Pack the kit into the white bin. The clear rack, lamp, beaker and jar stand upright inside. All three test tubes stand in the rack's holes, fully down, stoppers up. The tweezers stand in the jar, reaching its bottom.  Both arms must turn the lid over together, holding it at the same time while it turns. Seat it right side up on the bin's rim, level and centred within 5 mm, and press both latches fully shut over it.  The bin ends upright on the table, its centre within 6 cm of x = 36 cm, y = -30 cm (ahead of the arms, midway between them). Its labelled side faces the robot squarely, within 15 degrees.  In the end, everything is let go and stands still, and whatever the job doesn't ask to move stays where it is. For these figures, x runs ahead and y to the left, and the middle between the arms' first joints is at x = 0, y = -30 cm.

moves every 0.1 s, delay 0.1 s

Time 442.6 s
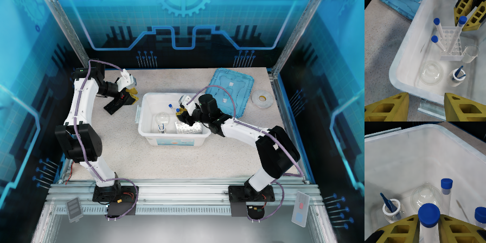C560 R496697374420542544546494589014 L450672380572565524533499406030

R498506501
R499507501
R498503501
R499502501
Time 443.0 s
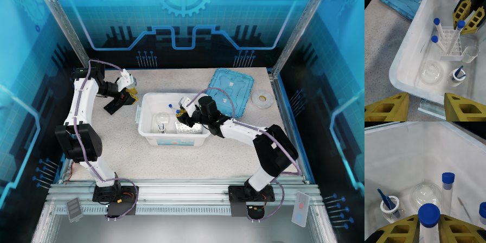C560 R496700374420542543545494589014 L450672380572565524533499406030

R499503501501500501500
R499504500
R499503501
hold
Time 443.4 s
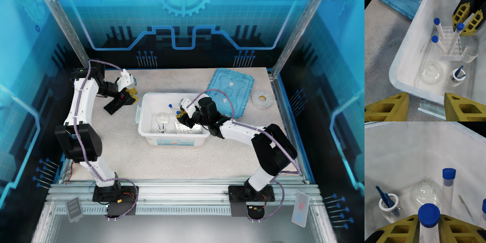C560 R496702374420542543545494589014 L450672380572565524533499406030

hold
hold
hold
hold
hold
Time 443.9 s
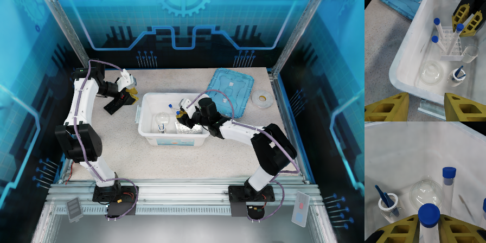C560 R496702374420541544545494589014 L450672380572565524533499406030

hold
hold
hold
R500499500500500500520
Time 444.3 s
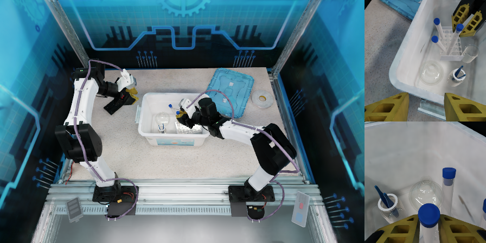C560 R496702374420541544545494589014 L450672380572565524533499406030

R500499500500500500520
R500499500500500500513
hold
hold
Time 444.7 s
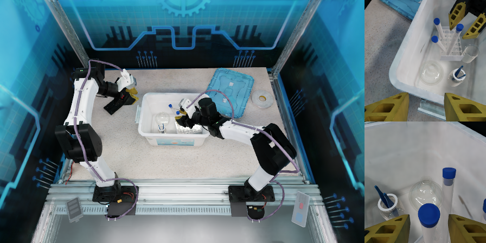C560 R496702374420541544545494589033 L450672380572565524533499406030

hold
R507497493498499499500 L498500503499497500500
R515495486496497498500 L497500507498494500500
R519489483495498497500 L500499510494486500500
R518478482496498498500 L503499513491480500500
R511469484498497499500 L510498511488476499500
R506467486497497499500 L516496506487474498500
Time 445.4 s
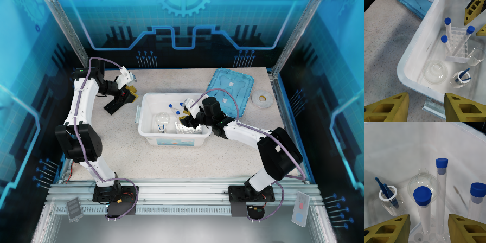C560 R502700372422544544547495588033 L450672384568567529544494410030

R504465487496496499500 L521493501487473497500
R503459488497495500500 L522490501488472497500
R504450486497494500500 L520491502489472497500
R506445483497493500500 L518494502490473497500
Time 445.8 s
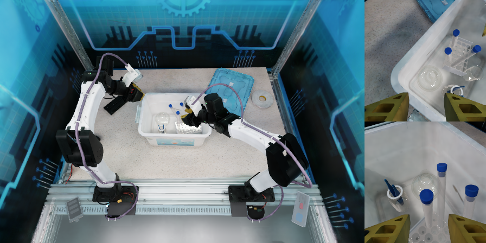C560 R503693371423548543547497588033 L457671386562570535563482424030

R505450482497492500500 L513497502492476497500
R507451479498490501500 L511497501493479498500
R509453476499487500500 L511497500494480498500
R510448474500485501500 L513496498495481498500
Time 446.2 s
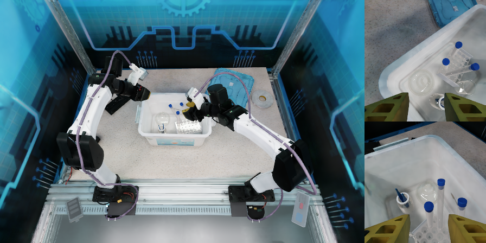C560 R505681370422549539543497590033 L462671387556574538576473441030

R507456476501487501500 L509496498498485499500
R514458476502486501500 L508495499498485499500
R523462477503484500500 L508496500498483499500
R530458479504483500500 L511497499497481499500
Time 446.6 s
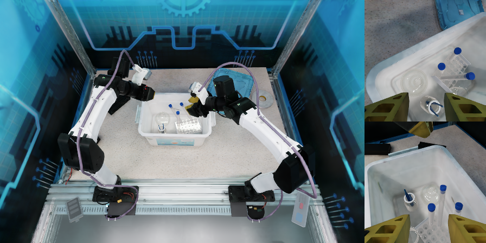C560 R509671368419549533536495593033 L466672387551576540583469453030

R535464482505484500500 L514496499497480498500
R537477483505484499500 L514496500497479497500
R538489484503485498500 L512496501497478497500
R536499488501488497500 L511497502498478497500
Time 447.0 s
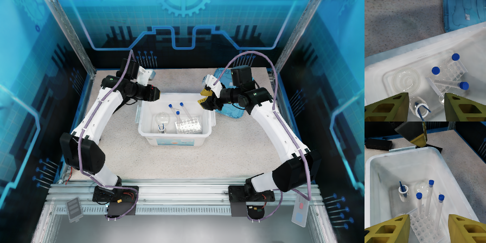C560 R522663370418549531529487595033 L471673386545579541589466469030

R532505491500490497500 L511498503498478497500
R531511494498492497500 L512498504498478497500
R520507491497493499500 L508498504499482497500
R520505494496495500500 L511501505499481497500
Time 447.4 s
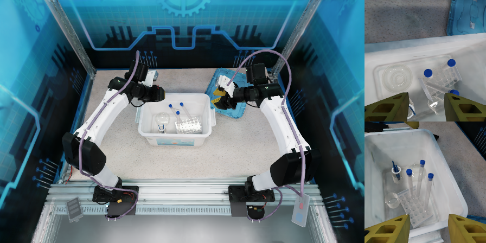C560 R535667373421554530526484595033 L475674386539581543592463487030

R522504496494498501500 L515504507498480497500
R520502497494499502500 L515504507498482497500
R515501496493500502500 L521508507498483498500
R509498494493499503500 L524507509498483498500
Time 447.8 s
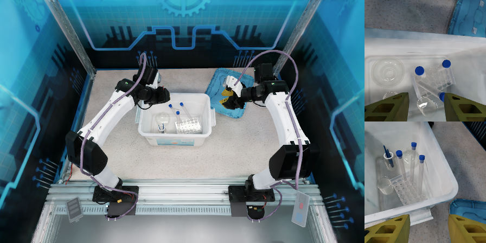C560 R544672376424558531528486595033 L479677385534584543592461502030

R508497494494498503500 L526505510499485498500
R510498493495498503500 L526504509500489498500
R509499491495496503500 L520505510502491498500
R508499489496495503500 L517505511503492498500
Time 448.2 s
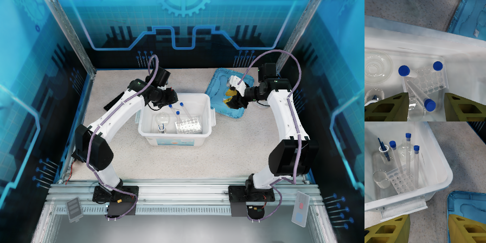C560 R549674378426560531529487595033 L487681385531586541591461512030

R507499490496495503500 L516505513504493498500
R506499489496495504500 L517505514504494498500
R506497491495496504500 L516506515505495498500
R505496492495497505500 L515504515506496498500
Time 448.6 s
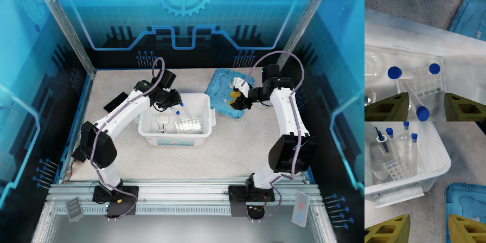C560 R554678379427562529528488595033 L491685386530587540591461517030

R502493491495498505500 L512501514506497498500
R497491490495498506500 L509502511505498499500
R494489490495498506500 L507505508504498500500
R493488491495499507500 L506506506503498501500
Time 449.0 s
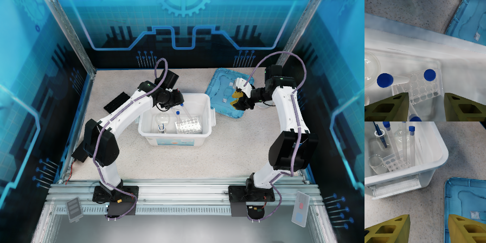C560 R557679379428563528528489595033 L493687388530586541590460517030

R493488491495499507500 L506508505503499502500
R493488491495499507500 L505510504502499502500
R493488491495499507500 L504508505503499502500
R493488491495499507500 L504506505503498501500
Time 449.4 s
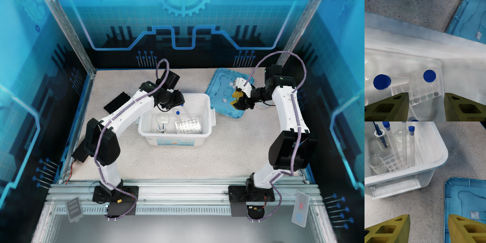C560 R557679380428563528528489595033 L494688388530586540590461517030

R494490490495499506500 L503505505503498501500
R495494491495500505500 L503505505503498501500
R497498493496500503500 L503505504503498501500
R498499496 L503505504503498501500
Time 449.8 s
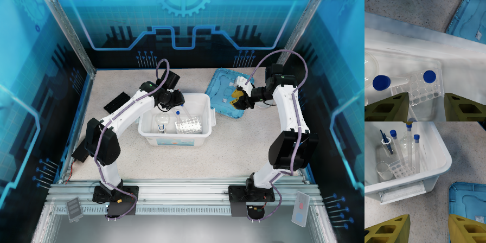C560 R555676378425560526527493596033 L494688388530586541590461517030

L502505503502499501500
L500506502
L499505501
L499503500
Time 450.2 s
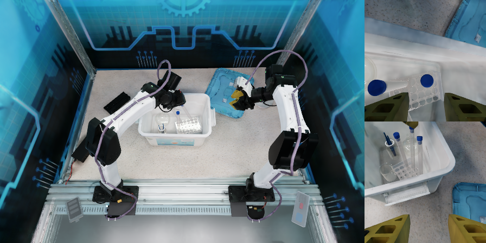C560 R555676377424560525528496596033 L495689389529586543591461516030

hold
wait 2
L504503499498503500500
L508507499497505499500
L510510501496506499500
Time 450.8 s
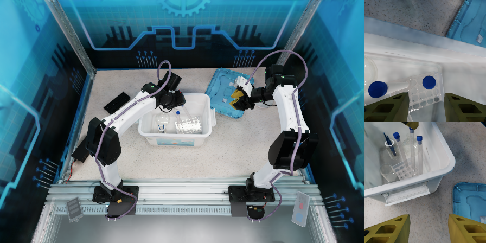C560 R555676377424560525528496596033 L495690389528586543591462517030

L511509503497506499500
L512504505499506498500
L513499508500506497500
L513497508501505496500
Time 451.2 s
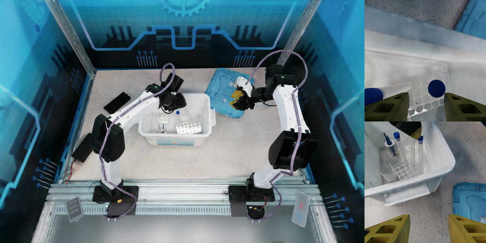C560 R555676377424560525528496596033 L496696390527588539592464518030

L513498508502505497500
L511498505502504497500
L510497504501504497500
L507498503501504498500
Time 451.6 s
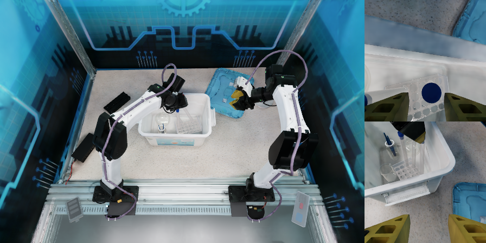C560 R555676377424560525528496596033 L497699392528588539592464517030

L506499501500504498500
L505498500500504499500
L505498499499504499500
L505498499499504499500
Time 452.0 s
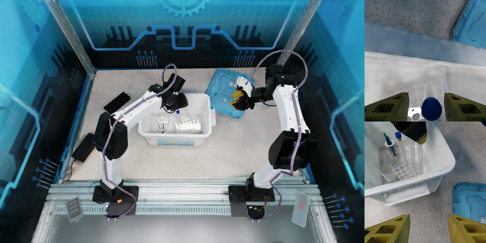C560 R555676377424560525528496596033 L498699393528588539591463517030

L504497499499504499500
L504496499500504499495
L504495499500504499495
L504495499500504499490
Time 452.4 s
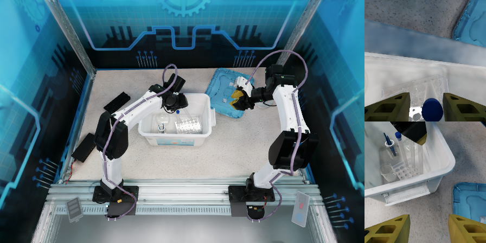C560 R555676377424560525528496596033 L498700393528588538592464517027

L504495499500503499490
L503496499500502499490
L501497499500501500492
L499499499499500500493
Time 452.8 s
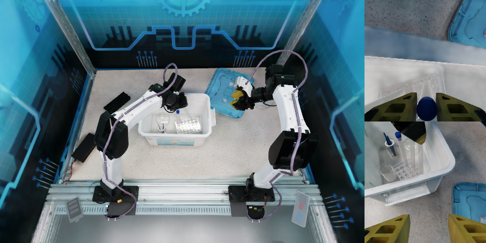C560 R555676377424560525528496596033 L499699393530587538592462514015

L499499499499500500493
L499500499499500500495
L500500499500500500505
L495500499500498504500
